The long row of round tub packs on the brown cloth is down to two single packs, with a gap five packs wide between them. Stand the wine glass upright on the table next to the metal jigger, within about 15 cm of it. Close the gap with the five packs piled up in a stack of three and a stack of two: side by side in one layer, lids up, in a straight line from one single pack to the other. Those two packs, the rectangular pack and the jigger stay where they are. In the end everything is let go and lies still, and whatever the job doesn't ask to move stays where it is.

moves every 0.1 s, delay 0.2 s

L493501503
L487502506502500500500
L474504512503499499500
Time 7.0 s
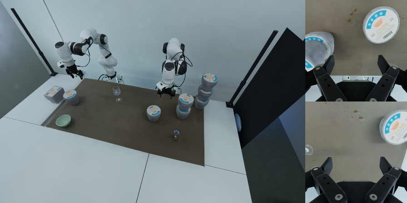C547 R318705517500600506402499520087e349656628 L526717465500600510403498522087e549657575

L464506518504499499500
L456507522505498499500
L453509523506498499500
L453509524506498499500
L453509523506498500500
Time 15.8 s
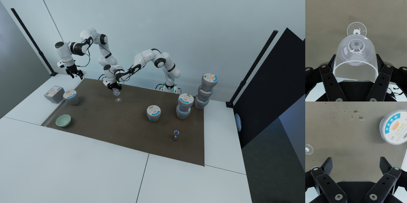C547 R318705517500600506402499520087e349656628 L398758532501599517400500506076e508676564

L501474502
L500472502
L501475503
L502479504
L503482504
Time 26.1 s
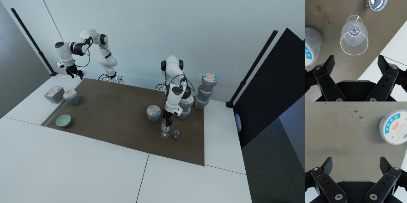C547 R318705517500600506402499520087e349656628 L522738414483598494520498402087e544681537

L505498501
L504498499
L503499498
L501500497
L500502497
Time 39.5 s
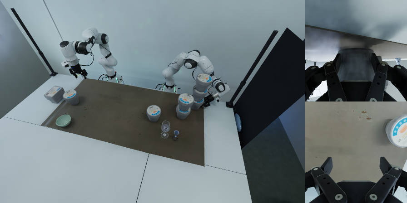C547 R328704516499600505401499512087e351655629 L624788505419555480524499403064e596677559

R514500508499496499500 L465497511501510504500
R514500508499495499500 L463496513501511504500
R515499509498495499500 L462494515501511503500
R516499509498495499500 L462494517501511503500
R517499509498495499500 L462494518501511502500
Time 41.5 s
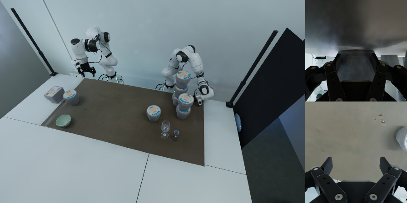C547 R347701519498600501400498494087e355654636 L577789515413550502497500400064e578665565

R521500509498494498500 L454495511
R518500508498494498500 L460495508
R520500508498494498500 L456495508
R522499508497494498500 L454494508
R519500508497495498500 L462494506
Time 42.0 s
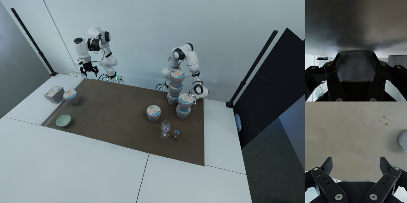C547 R353701519498600500401498488087e356654638 L564789519414550504495499400064e572661570

R520499509497495498500 L458494506502501500500
R521499509498494498500 L455493505
R517500509498495498500 L463494503
R516500508498495498500 L465494503501502499500
R516501508498495498500 L467494503
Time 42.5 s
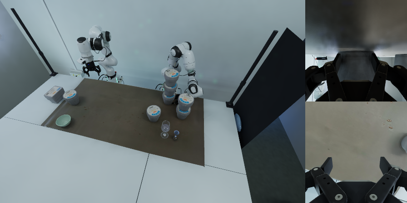C547 R359700520498600498401498483087e356654639 L550789521413549505494499400064e567659574

R516501508498495498500 L466494502
R517500508498495498500 L464493502
R517500508498495498500 L463493502502501500500
R517500508498495498500 L464493502
R517500508498495498500 L465494502501502499500
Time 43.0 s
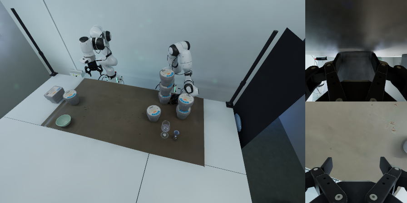C547 R363699520499600497402498479087e357654640 L540789522413550506492499400064e563657577

R516500508498495498500 L466494501
R516500508498496498500 L467494501
R515500508498496498500 L467493501
R515500508498496498500 L468493501501501500500
R515500508498496498500 L469493501
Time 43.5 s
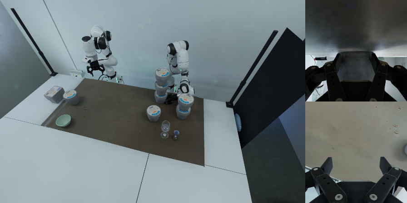C547 R368699521499600496403498475087e357654641 L529789523414550507491499400064e560656579

R514500508498496498500 L470493501501502500500
R514500508498496498500 L471493500
R513500508498496498500 L471493500
R513500508498496498500 L471493500
R513501508498496498500 L472493500501502499500
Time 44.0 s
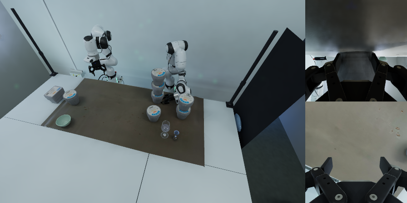C547 R372698521499600495404498472087e358654641 L520789524413549508490499401064e557656580

R513501508498496498500 L473493500
R512501508498496498500 L474493499
R512501508498496498500 L474492499
R509501508499497498500 L479492499
R509501508499497498500 L481492499
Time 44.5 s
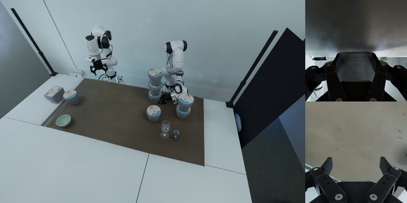C547 R375698521500600494405498469087e358654642 L512790525414550509489499401064e555656581

R508501508499497498500 L483492499
R508500508499497498500 L482492499501501500500
R507500507499498498500 L484492498
R508500507498498498500 L484493498
R508500507498498498500 L483493498
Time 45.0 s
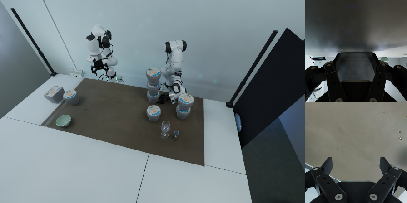C547 R377698522500600494406498467087e358654642 L508790525414550510488499401064e554656582

R509500508498497498500 L482493498
R507501508499498498500 L484493498
R506501508499498498500 L487493498
R505502507 L489492498
R504502507 L491492498
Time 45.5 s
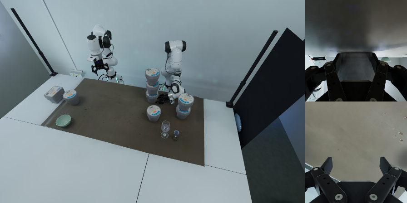C547 R378698522500600493406498466087e358653643 L506790525414550510488499401064e553656582

R504502507 L492493498
R503501507 L494494498
R502500505 L497495498
R500500503 L499497498
L500499498
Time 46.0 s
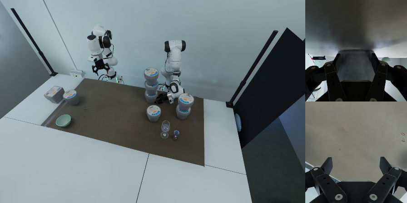C547 R379698523502600493406499465087e358653644 L503788525414550511487500401064e553655583

hold
R500500498
R500500498
R500500498
R500500498
R500500498
R500500498
R501500498
R501500498
R502500498 L499500499
R502499498 L498500499500501500500
R502499498 L505500499
R501499498 L511500498
R501499498 L520496496
R501499498 L526493496
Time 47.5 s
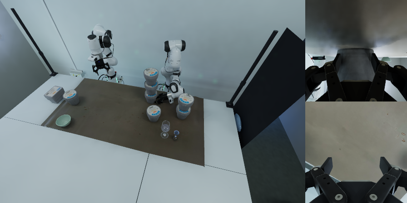C547 R379698524502600492406499465087e358653646 L503788525414550511488500401064e552655584

R501499498 L529491497
R501500498 L527492499
L523493501500503498500
L520494503501503498500
L515495504501503498500
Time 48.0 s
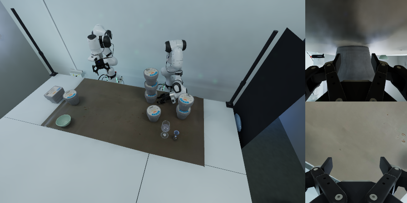C547 R380698524502600492407499464087e358653646 L509785522413548509489499401064e554655584

L514495504501503498500
L513494505500503497500
L514493505500503497500
L515492505500503497500
L513493505501503497500
